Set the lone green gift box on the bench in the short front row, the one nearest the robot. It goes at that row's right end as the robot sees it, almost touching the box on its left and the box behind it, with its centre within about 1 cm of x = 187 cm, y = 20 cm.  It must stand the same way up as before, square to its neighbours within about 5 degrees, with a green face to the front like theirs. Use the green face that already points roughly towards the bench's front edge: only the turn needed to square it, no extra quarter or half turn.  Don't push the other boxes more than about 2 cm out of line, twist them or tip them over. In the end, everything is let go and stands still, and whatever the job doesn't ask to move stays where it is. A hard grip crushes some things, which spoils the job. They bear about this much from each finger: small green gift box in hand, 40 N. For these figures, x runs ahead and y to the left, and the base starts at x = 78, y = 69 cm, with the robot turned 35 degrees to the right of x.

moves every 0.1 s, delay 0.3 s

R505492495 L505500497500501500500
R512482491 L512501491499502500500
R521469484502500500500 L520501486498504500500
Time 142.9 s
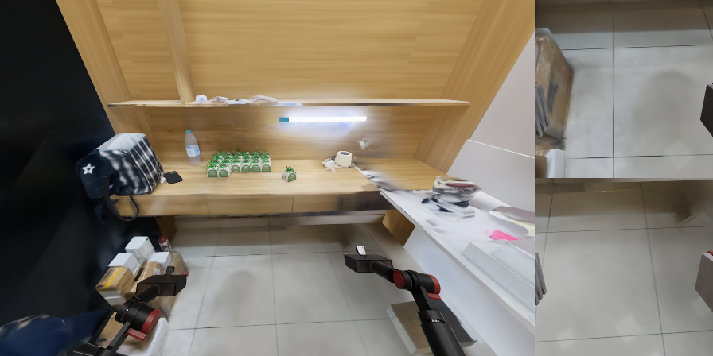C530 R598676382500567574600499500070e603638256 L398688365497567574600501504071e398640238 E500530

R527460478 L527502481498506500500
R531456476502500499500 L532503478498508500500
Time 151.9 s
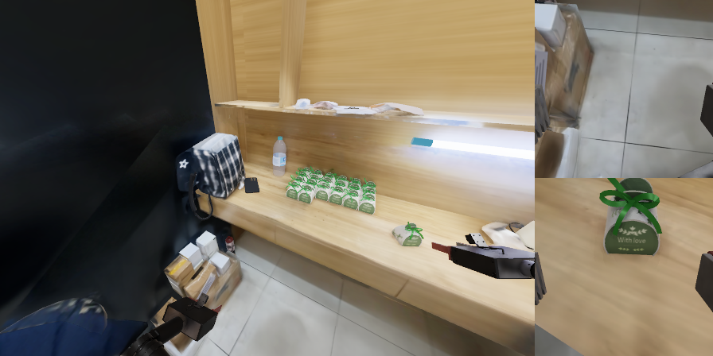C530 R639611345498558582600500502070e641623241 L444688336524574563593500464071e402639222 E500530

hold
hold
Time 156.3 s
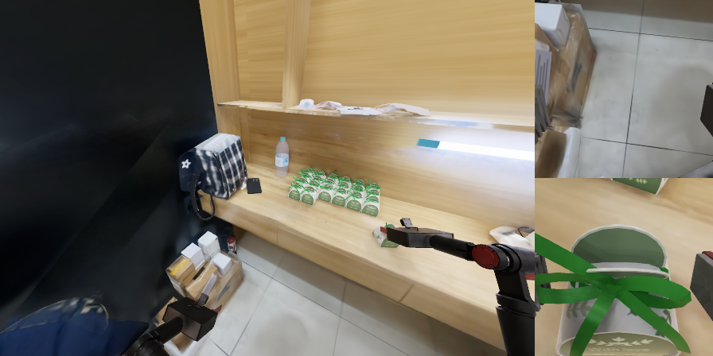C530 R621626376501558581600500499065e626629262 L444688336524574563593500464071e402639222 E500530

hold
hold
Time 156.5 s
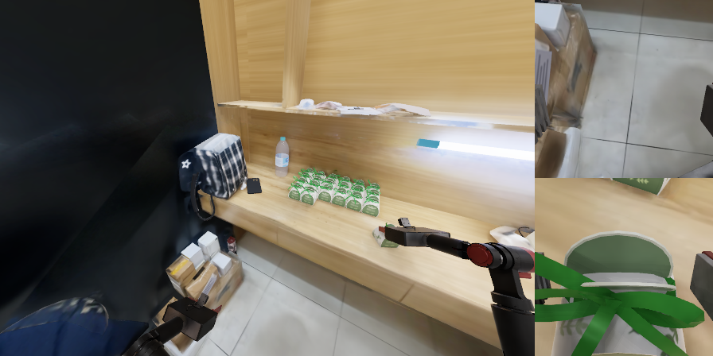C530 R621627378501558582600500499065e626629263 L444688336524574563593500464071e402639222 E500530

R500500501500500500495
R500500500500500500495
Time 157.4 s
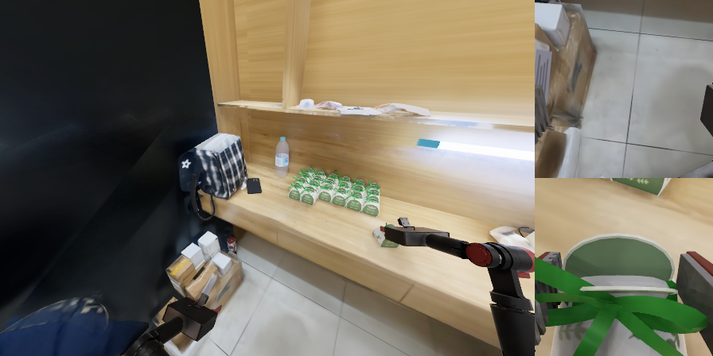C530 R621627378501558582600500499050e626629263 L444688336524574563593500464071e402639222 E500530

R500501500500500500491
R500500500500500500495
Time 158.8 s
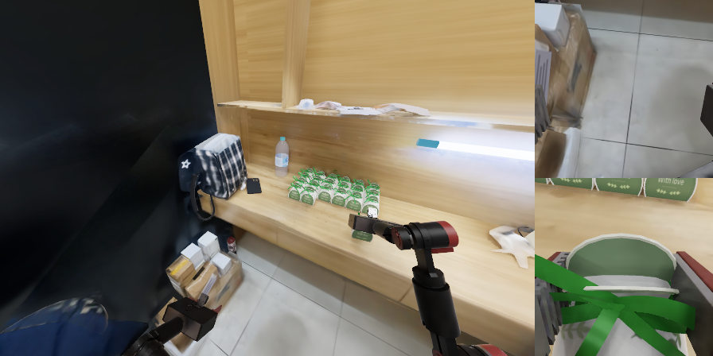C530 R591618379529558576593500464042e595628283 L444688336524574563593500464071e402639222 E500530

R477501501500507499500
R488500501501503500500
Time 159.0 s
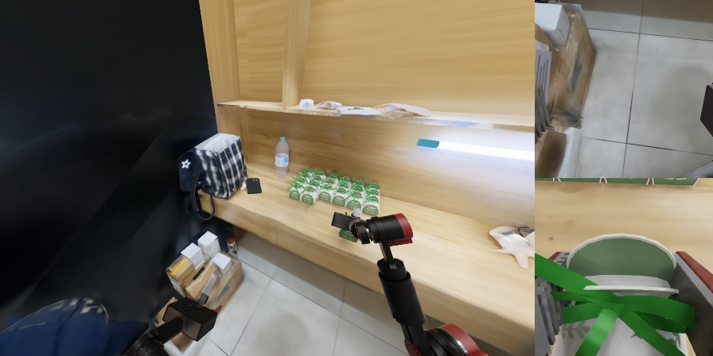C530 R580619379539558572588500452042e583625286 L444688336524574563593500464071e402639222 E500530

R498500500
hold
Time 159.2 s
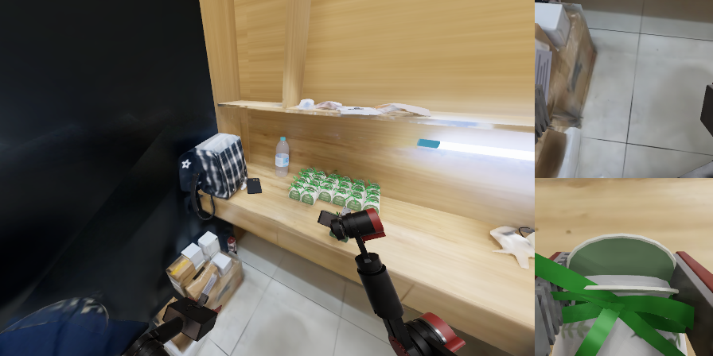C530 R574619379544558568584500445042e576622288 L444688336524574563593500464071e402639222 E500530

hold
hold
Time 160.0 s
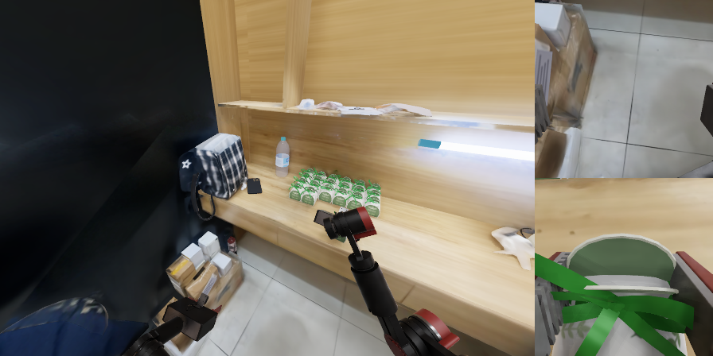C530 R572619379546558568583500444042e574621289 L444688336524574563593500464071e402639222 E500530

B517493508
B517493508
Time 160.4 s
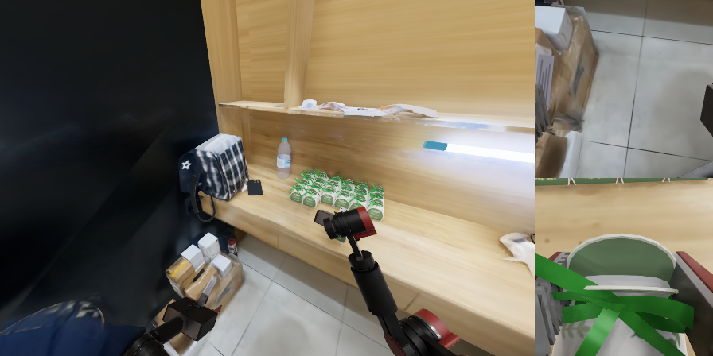C530 R572619379546558568583500444042e574621288 L444688336524574563593500464071e402639222 E500530

B518493508
B518493508
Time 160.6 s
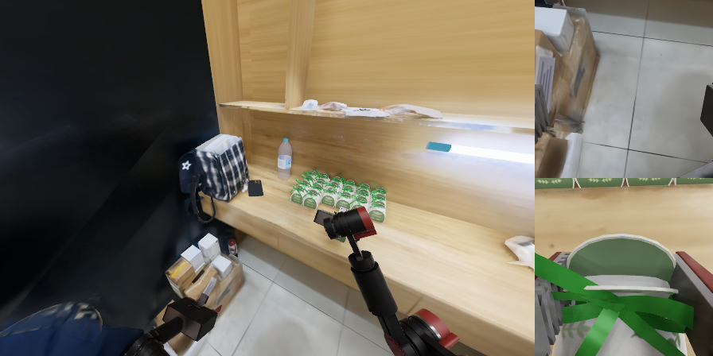C530 R572619379546558568583500444042e574621288 L444688336524574563593500464071e402639222 E500530

B517493508
B517493508
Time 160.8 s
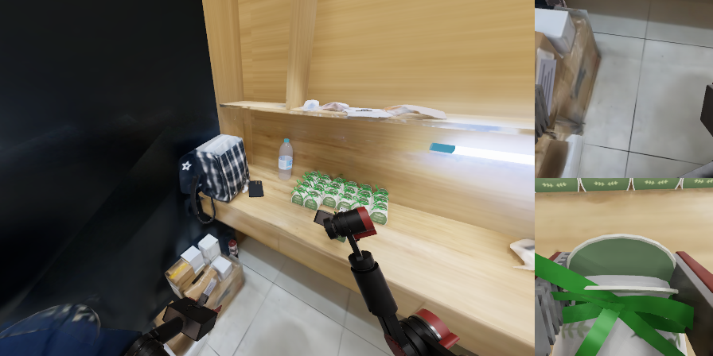C530 R572619379546558568583500444042e574621288 L444688336524574563593500464071e402639222 E500530

B517493508
B518493508
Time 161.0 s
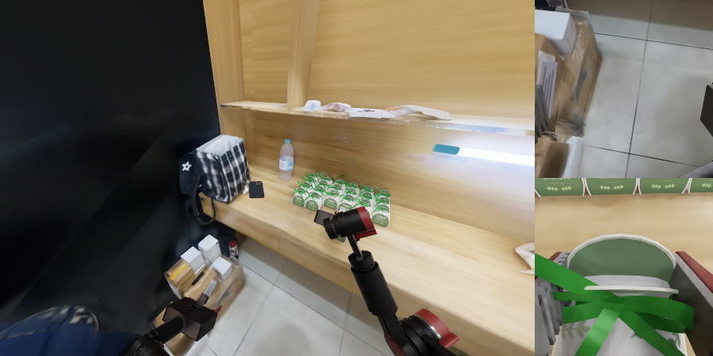C530 R572619379546558568583500444042e574621288 L444688336524574563593500464071e402639222 E500530

B518493508
B518493508
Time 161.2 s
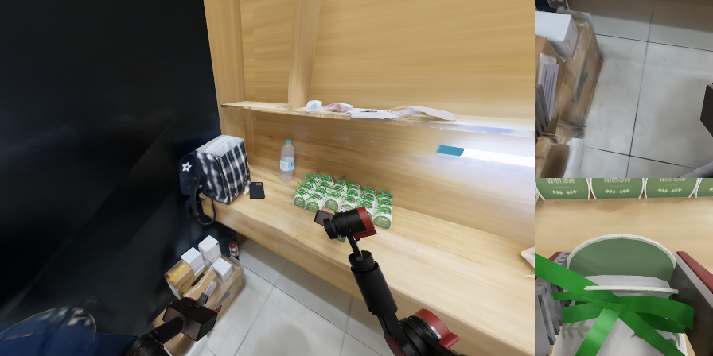C530 R572619379546558568583500444042e574621288 L444688336524574563593500464071e402639222 E500530

B513495506
B508497503
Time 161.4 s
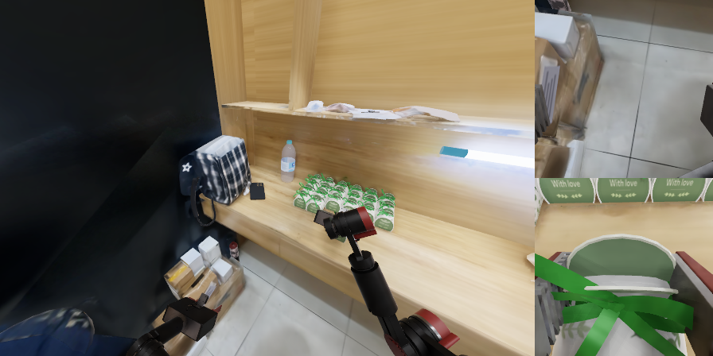C530 R572619379546558568583500444042e574621288 L444688336524574563593500464071e402639222 E500530

hold
hold
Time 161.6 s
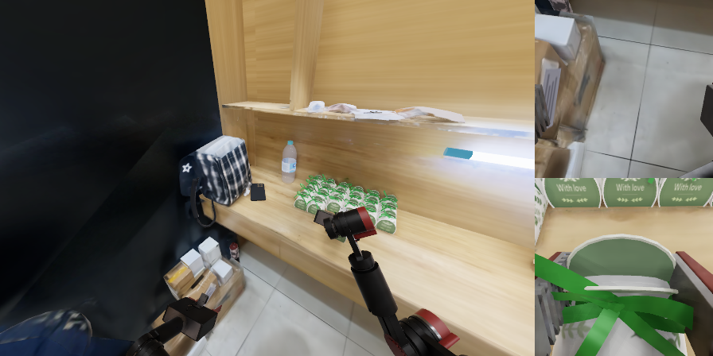C530 R572619379546558568583500444042e574621288 L444688336524574563593500464071e402639222 E500530

hold
hold
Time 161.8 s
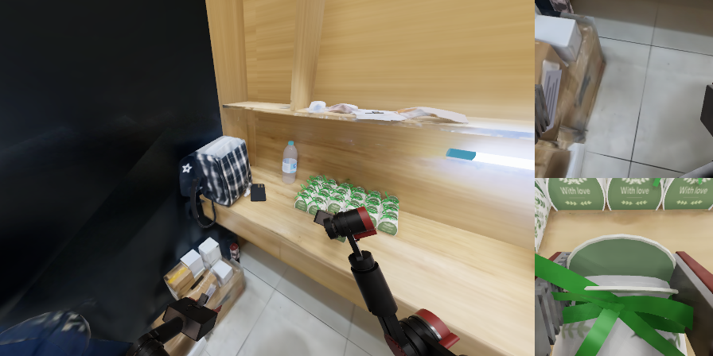C530 R572619379546558568583500444042e574621288 L444688336524574563593500464071e402639222 E500530

R502501511
R503501522
R505502530
R507502536499499499500
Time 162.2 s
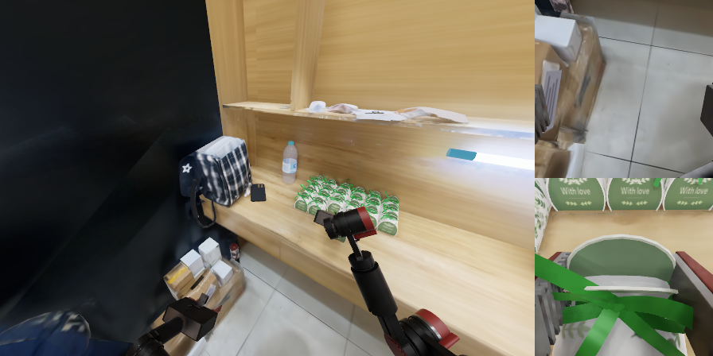C530 R572619380546558568583500444042e574621289 L444688336524574563593500464071e402639222 E500530

R507504538
R507504538
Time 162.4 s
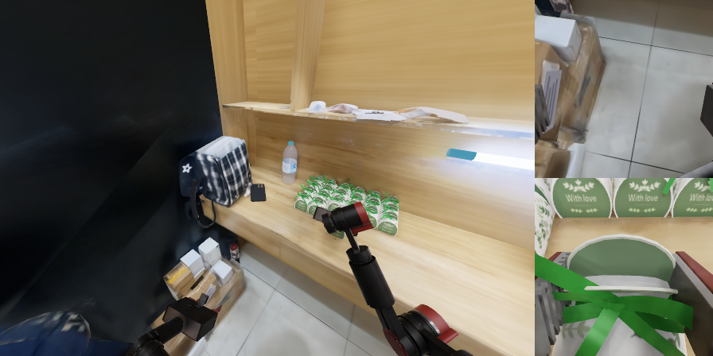C530 R573620385546558568583500444042e574619291 L444688336524574563593500464071e402639222 E500530

R507507535
R507510532
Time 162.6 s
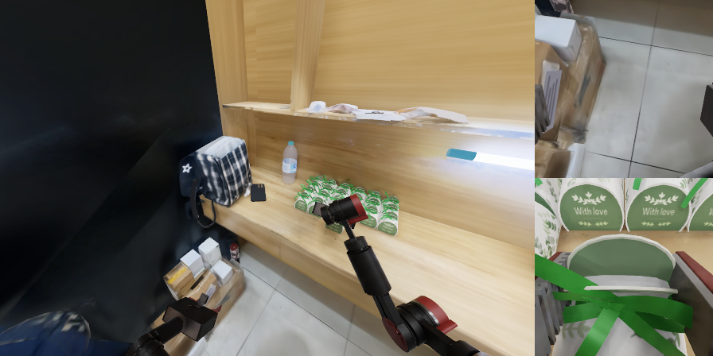C530 R574621393545558568583499445042e574616295 L444688336524574563593500464071e402639222 E500530

R504510523
R503511514e495496501
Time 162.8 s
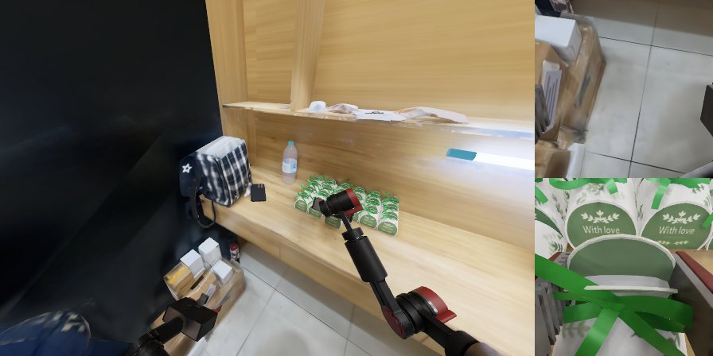C530 R575622401545558568583499445042e575612299 L444688336524574563593500464071e402639222 E500530

R502509508e494500498
R502508503
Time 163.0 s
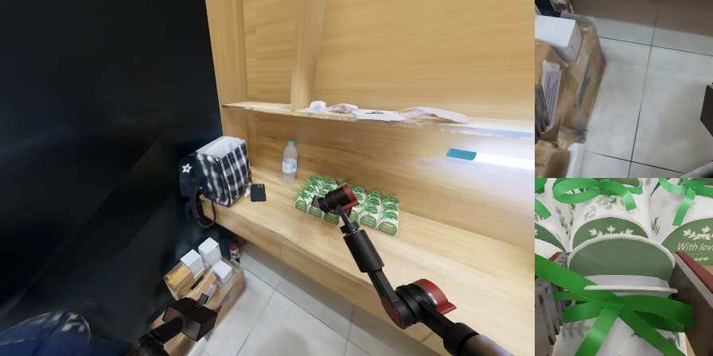C530 R577624408546558568583499445042e575609301 L444688336524574563593500464071e402639222 E500530

R499504501500499500518
R500501500500499500518
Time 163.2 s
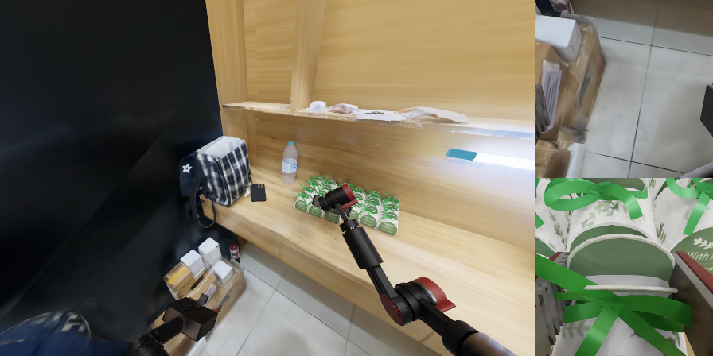C530 R578626411546558568583499444042e575608302 L444688336524574563593500464071e402639222 E500530

R500501500500500500510
hold
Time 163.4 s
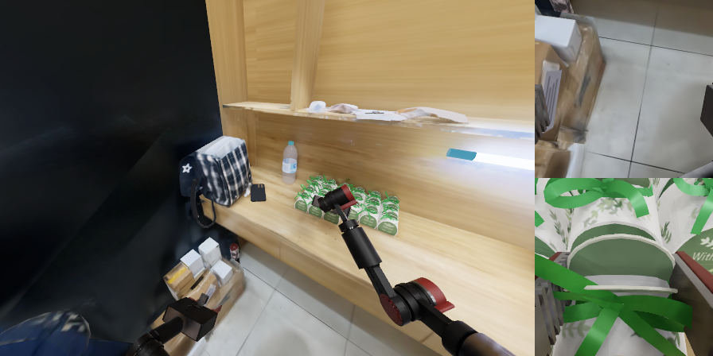C530 R578627411546558568583499444045e574608301 L444688336524574563593500464071e402639222 E500530

hold
hold
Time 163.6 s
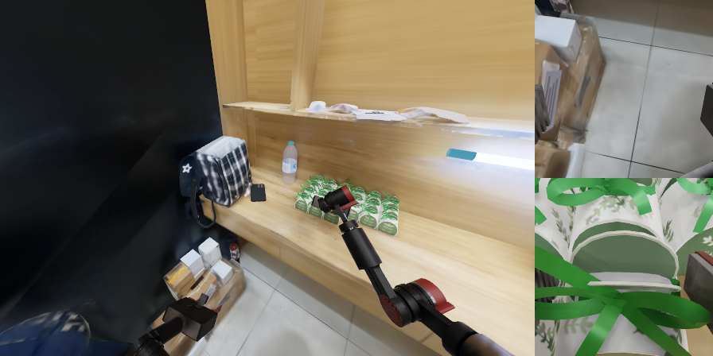C530 R578627411545557568583499445059e574608301 L444688336524574563593500464071e402639222 E500530

hold
hold
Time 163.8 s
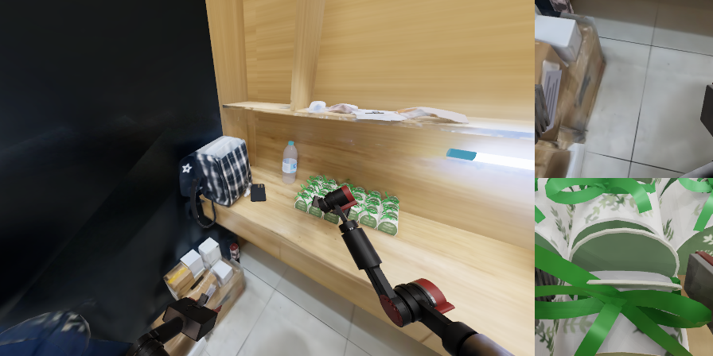C530 R578627411545558568583499445059e574608301 L444688336524574563593500464071e402639222 E500530

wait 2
R496492494
R492485487
R486477479500500500505
R482471473500500500505
R481470473500500500506
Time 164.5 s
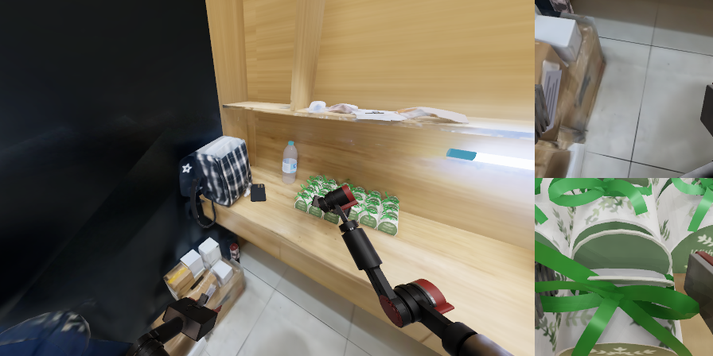C530 R577625409545558568583500445059e573609301 L444688336524574563593500464071e402639222 E500530

R482472474e479498493
R486478480e481498493
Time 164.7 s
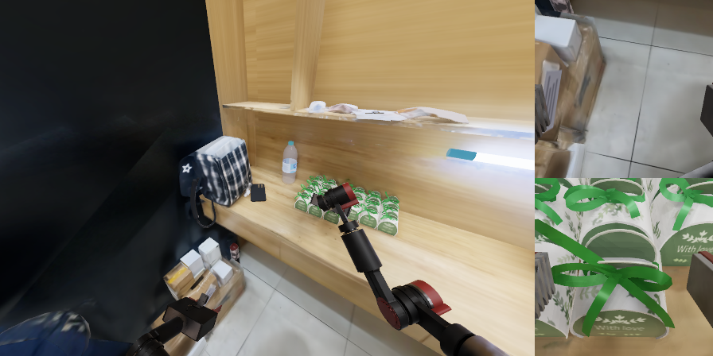C530 R574619404545557568583500445063e571609300 L444688336524574563593500464071e402639222 E500530

R490484486
R494493493
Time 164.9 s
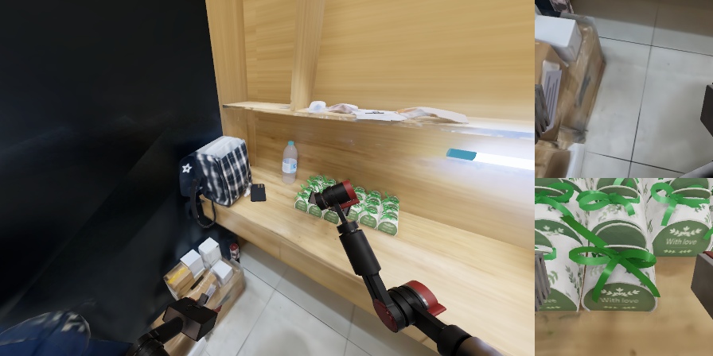C530 R570613398546557568583499445067e568609299 L444688336524574563593500464071e402639222 E500530

R499499499
hold
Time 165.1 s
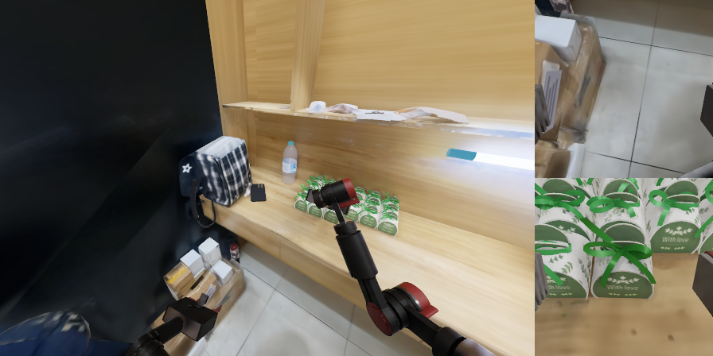C530 R567609395545557568583499445068e564608297 L444688336524574563593500464071e402639222 E500530

hold
hold
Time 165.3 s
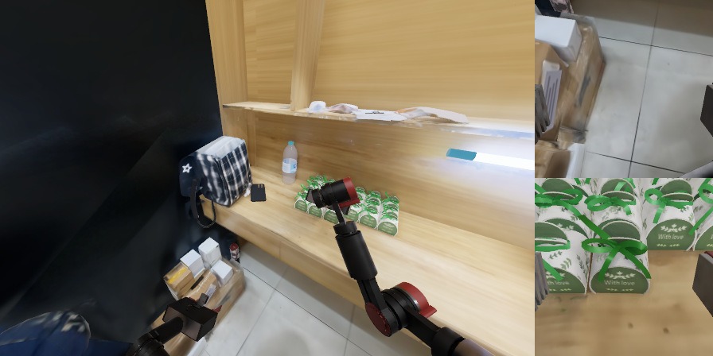C530 R566608393546558568583499445068e564608297 L444688336524574563593500464071e402639222 E500530

hold
hold
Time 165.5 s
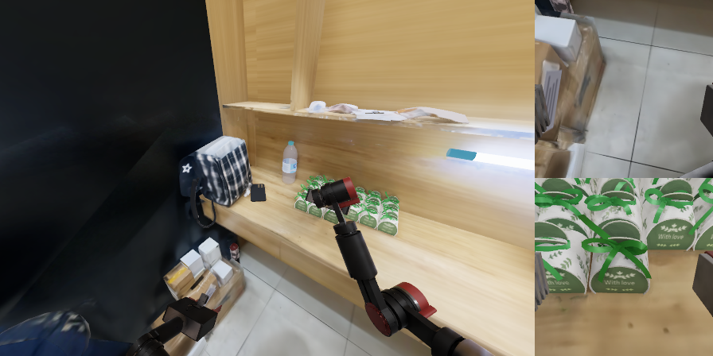C530 R566608393546558568583499445068e564608297 L444688336524574563593500464071e402639222 E500530

hold
hold
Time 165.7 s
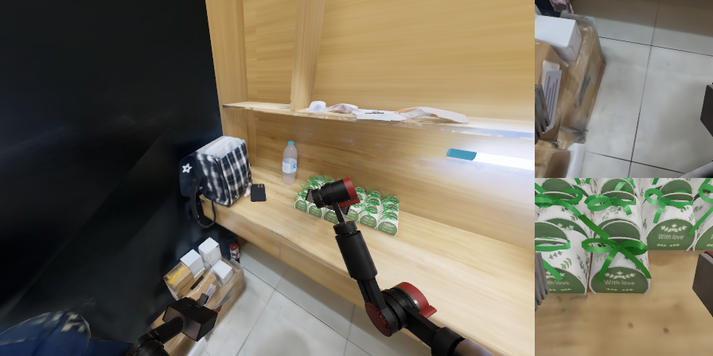C530 R566608393546558568583499445068e564608297 L444688336524574563593500464071e402639222 E500530

hold
hold
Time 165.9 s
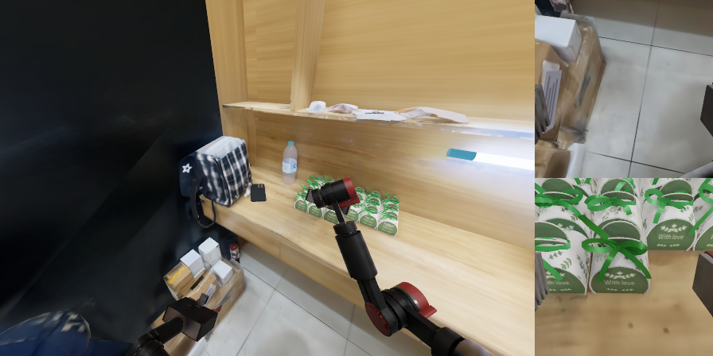C530 R566608393546558568583499445068e564608297 L444688336524574563593500464071e402639222 E500530

hold
hold
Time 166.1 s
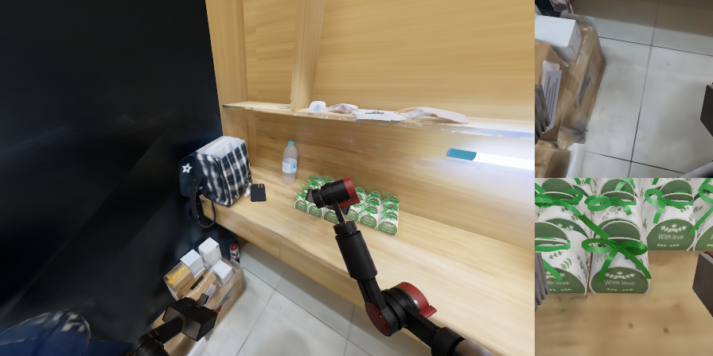C530 R566608393546558568583499445068e564608297 L444688336524574563593500464071e402639222 E500530

hold
hold
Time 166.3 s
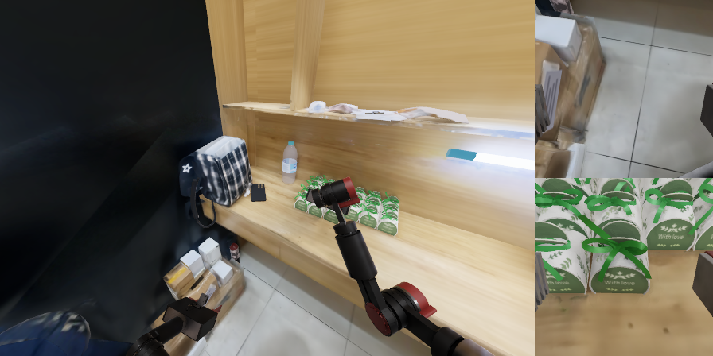C530 R566608393546558568583499445068e564608297 L444688336524574563593500464071e402639222 E500530

done
